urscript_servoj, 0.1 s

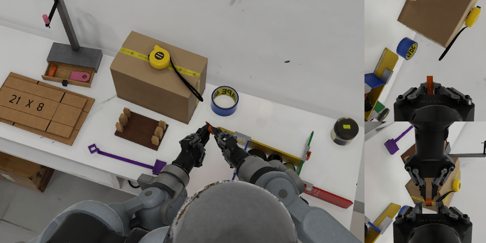R joints -38 59 -34 122 -60 -18 -49, 417 106 223, 57 62 -54, 30 45 84, 29. L joints 93 -54 -1 -125 -145 -34 12, 437 132 201, 95 -14 -27, 30 46 84, 14. Camera -80 18 1300, 42 15 -90, 34 -94 0
servoj([-0.6659, 1.0216, -0.5906, 2.1373, -1.0393, -0.3226, -0.8560]) # right
rq_move(182) # right
servoj([1.6176, -0.9409, -0.0247, -2.1792, -2.5370, -0.5968, 0.2142]) # left
rq_move(219) # left

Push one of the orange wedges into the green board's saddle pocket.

servoj([-0.6535, 1.0370, -0.5923, 2.1099, -1.0310, -0.3072, -0.8585]) # right
rq_move(184) # right
rq_move(236) # left
